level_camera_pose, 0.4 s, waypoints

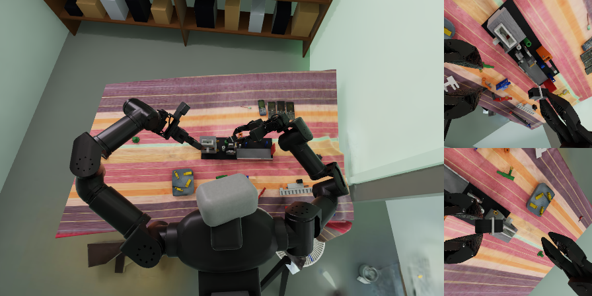R 55 1008 371, -69 73 1, -43 -42 80, 25. L -117 996 316, 64 74 -18, 53 -60 -60, 32. Camera 1286, -1 96 30, 100 2 0
R514752343431573501457458580025 L471749329564574482553440440032

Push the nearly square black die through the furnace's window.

R505775345443582502484486598000 L458768320557579523562476425033
